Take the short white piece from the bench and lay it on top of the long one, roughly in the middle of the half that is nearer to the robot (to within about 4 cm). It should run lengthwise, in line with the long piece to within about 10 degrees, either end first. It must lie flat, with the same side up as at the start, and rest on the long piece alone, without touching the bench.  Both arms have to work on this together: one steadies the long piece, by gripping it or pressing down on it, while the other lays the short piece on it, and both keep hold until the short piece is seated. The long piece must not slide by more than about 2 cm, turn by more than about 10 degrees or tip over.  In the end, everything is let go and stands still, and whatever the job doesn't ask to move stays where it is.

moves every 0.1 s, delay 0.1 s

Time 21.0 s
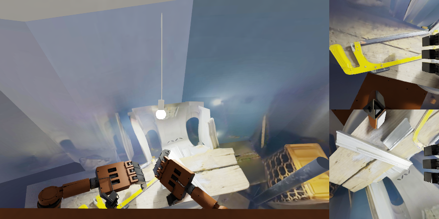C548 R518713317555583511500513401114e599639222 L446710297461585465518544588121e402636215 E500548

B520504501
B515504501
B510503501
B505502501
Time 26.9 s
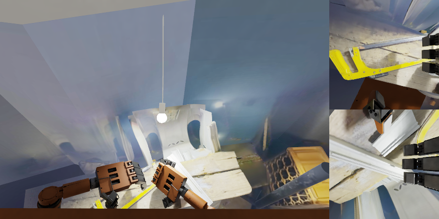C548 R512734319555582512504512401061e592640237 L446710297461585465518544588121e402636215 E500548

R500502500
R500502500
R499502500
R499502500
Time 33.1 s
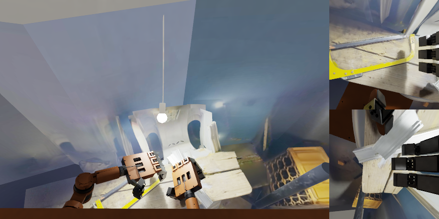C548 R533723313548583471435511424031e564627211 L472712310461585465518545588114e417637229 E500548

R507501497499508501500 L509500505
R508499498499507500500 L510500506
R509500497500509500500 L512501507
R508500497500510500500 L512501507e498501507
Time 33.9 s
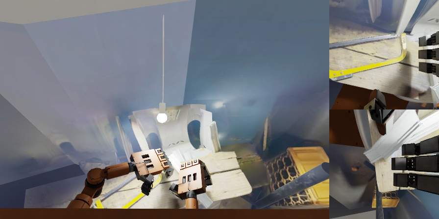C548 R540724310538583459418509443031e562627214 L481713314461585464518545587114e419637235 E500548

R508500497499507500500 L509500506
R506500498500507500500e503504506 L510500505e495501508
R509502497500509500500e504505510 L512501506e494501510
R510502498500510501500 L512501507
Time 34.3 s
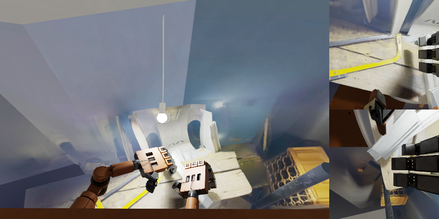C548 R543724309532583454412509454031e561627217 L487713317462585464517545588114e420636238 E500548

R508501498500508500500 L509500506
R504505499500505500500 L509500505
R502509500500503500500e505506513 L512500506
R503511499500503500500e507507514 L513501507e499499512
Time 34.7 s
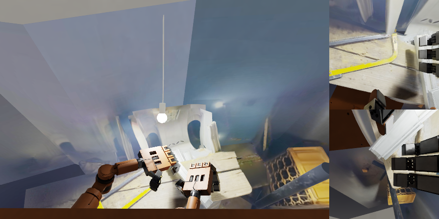C548 R547726308527583451408509463031e560628220 L490714319461585464517545588114e421636241 E500548

R502509499 L509500506e494500510
R501503500 L509499506
L511501506
L513501507
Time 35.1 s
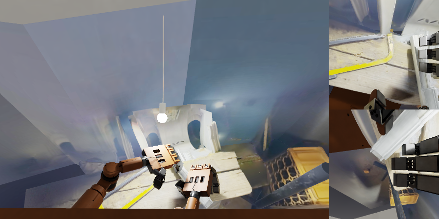C548 R547729307526582450407508465031e561629224 L494714322461585464517545588114e421635246 E500548

Re507505503 L510500506
Re509505503 L508503504e496499510
L507505504e495499511
L508504505
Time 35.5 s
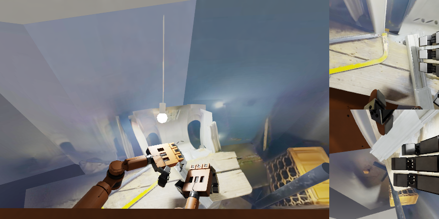C548 R546729307526583450407508465031e563631225 L500715323462585464518545588114e423634249 E500548

L507505504
L505504503
Re507504503 L503504501
Re508505504 L500506500e494501505
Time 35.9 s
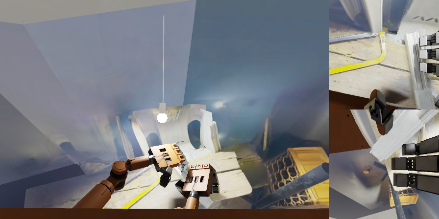C548 R546729307526583450407508465031e563631225 L501718324461585465518545588114e424633252 E500548

L500506499e492501505
L499506499
L499505500
L500504499
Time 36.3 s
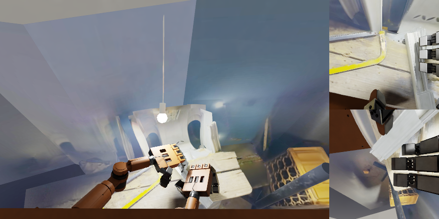C548 R546729307526583450407508465031e565632226 L501720324461585465518545588114e423633254 E500548

L500503500
Re507504504 L500503500
Re509505505 L500503500
L500503500e493501504
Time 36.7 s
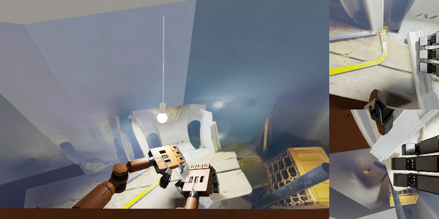C548 R546729307526583450407508465030e566633227 L501722324461585465518545588114e423633255 E500548

L500502500e492501504
L500502499
L499502500
L499502500
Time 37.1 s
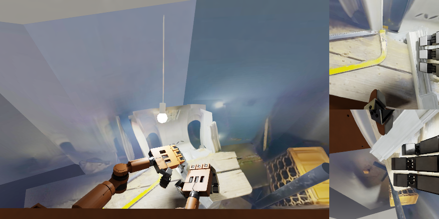C548 R547729307526583450407508465031e568633227 L501722324462585464517545588114e422633256 E500548

Re506503505 L500502499
Re507504505 L500502499
L500502500
L500502500
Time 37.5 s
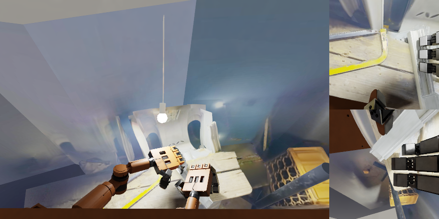C548 R547729307526583450407508465030e569634228 L501724324461585465518545588114e422633256 E500548

L499502500e494500503
L499503500e494500504
L499502501
Re505503505
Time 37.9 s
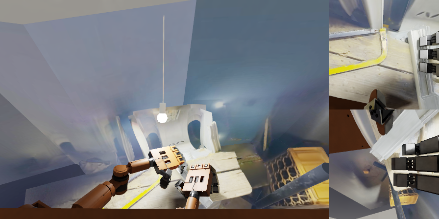C548 R547729307526583450407508465030e569634229 L501724324462585464518545588114e421633257 E500548

Re505503505
hold
hold
hold
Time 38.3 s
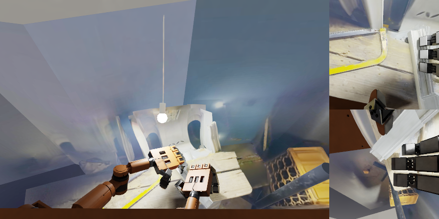C548 R547729307526583450407508465030e570635230 L501724324462585464518545588114e421633257 E500548

R501501501
R502501501
R502501501
R501502501
R501502501
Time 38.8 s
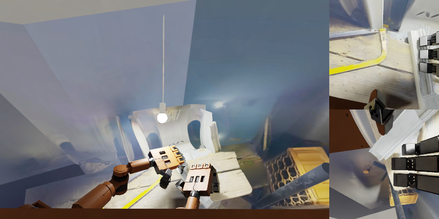C548 R547729308526583450407509465030e571635230 L501724324462585464518545588114e421633257 E500548

R501501501
R500502500e504502506
R500503500e503502506
R500502501
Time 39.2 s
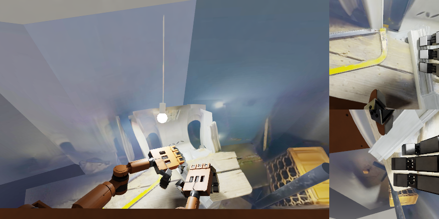C548 R547730308526583450407508465030e571635231 L501724324462585464518545588114e421633257 E500548

R500502500
R500502500
R500502500
R499502500
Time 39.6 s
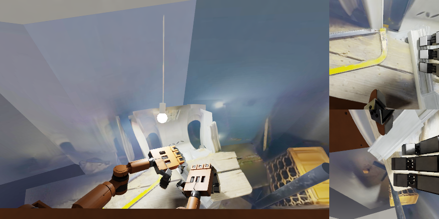C548 R549731308526583450407509465030e572635232 L501724324462585464518545588114e421633257 E500548

R500500500
R500500500
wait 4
R500500500500500500510
R500500500500500500510
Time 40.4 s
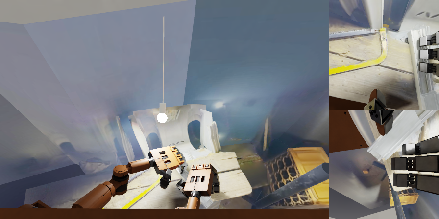C548 R549731308526583450407509465035e571635233 L501724324462585464518545588114e421633257 E500548

hold
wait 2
R499500500500500500507
R499500499500500500507
R499500499500500500506
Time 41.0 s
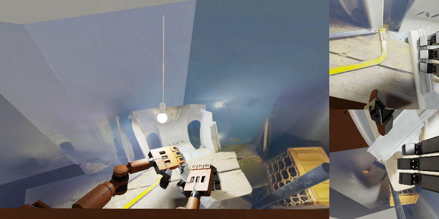C548 R549731308527583450407509465046e571635233 L501724324462585464518545588114e421633257 E500548

R499499500500500500507
R499499499500500500511
R498499499500500500512
R497499499500500500514
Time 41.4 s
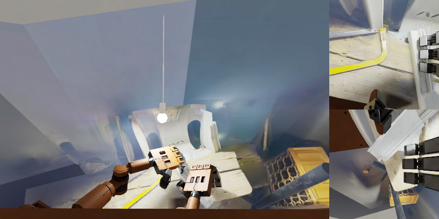C548 R548731308527583450407509465062e571635233 L501724324462585464518545588114e421633257 E500548

R497498498500500500512
R497495498500500500506 L501496501e492501502
R497492498 L501492502e489501502
R499484499 L501486502501500498500
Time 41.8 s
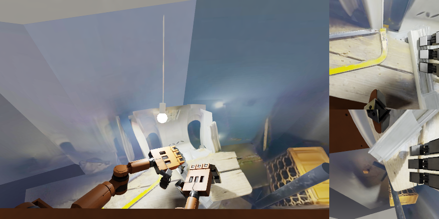C548 R546730308526583450407509465078e571635232 L501724324462585464517545588114e420633257 E500548

R500478499 L502481501503500495500
R503469495 L495476495504500492500
R506463490 L489471490504500490500
R512464483 L483473485505500490500
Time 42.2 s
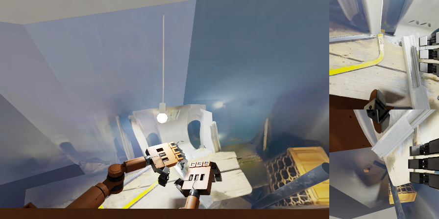C548 R546718306526583451407509465078e575636225 L500714325469590469521538590114e413636252 E500548

R513466479 L480475483504500491500
R511473482e520499479 L484479485503500492500
R509480485e516499486 L487486488502500494500
R505490493 L493493493501500497500
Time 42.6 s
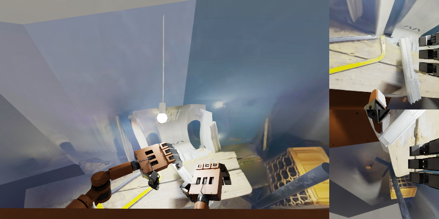C548 R551705299526583451407509465078e583635214 L493704318480595475525530592114e404638240 E500548

R501498498 L499498497
hold
hold
hold
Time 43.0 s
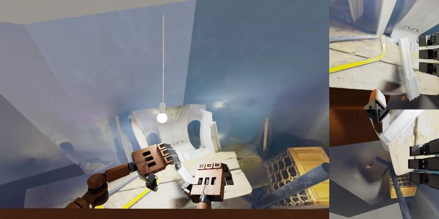C548 R552703298526583451407509465078e585635213 L492703317482595476526529592114e403638238 E500548

hold
hold
hold
hold
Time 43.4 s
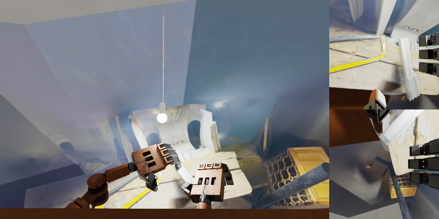C548 R552703298526583451407509465078e585635213 L492703317482595476526529592114e403638238 E500548

hold
hold
hold
hold
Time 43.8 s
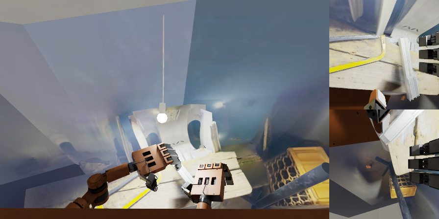C548 R552703298526583451407509465078e585635213 L492703317482595476526529592114e403638238 E500548

hold
hold
hold
hold
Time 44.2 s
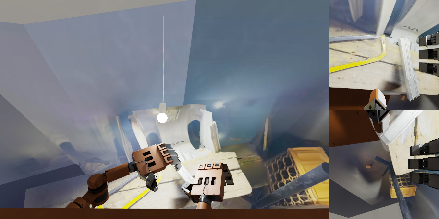C548 R552703298526583451407509465078e585635213 L492703317482595476526529592114e403638238 E500548

done
